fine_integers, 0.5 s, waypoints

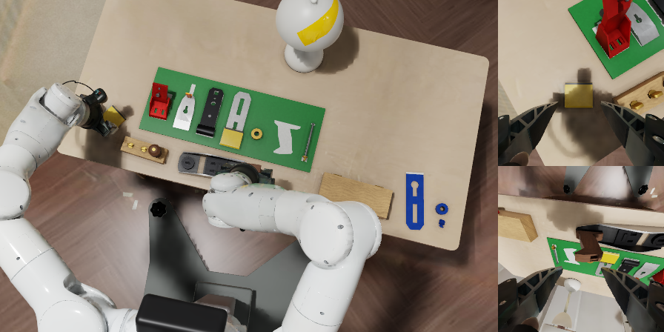R 419 -45 144, 50 -14 -86, -2 99 -17, 71. L 497 407 45, 22 -15 -96, -57 -82 0, 69. Camera 163 -93 1413, 20 5 -98, 20 -98 -1
41903,-4504,14386,-889,26170,-2164,7102,49677,40687,4540,29024,-9043,3956,6901

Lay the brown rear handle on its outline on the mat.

41052,-3108,13496,-1011,26008,-2384,7173,49695,40670,4560,29021,-9016,3971,6988
